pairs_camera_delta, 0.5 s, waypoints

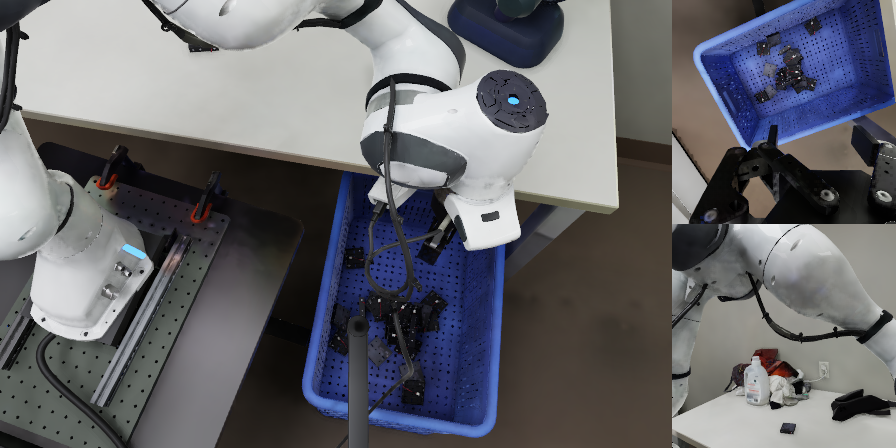R 165 16 769, 0 38 92, 53 -78 32, 78. Camera 831, 0 -39 -92

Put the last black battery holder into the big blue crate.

position x=-52 y=-162 z=+86 rotation rx=-0.1 ry=-13.0 rz=-28.5 grip=-1
